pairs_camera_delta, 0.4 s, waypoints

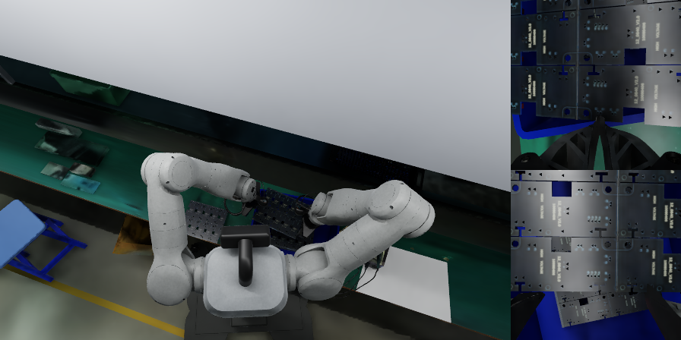R 197 232 1181, -19 40 89, 43 -79 45, 82. L 10 152 1224, 25 37 89, -40 88 -26, 5. Camera 1321, 1 -48 -88

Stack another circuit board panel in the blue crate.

R: position x=+11 y=+10 z=+5 rotation rx=+0.8 ry=-1.7 rz=-0.2 | L: position x=+30 y=+22 z=-1 rotation rx=-1.3 ry=+1.4 rz=-0.2 grip=-1
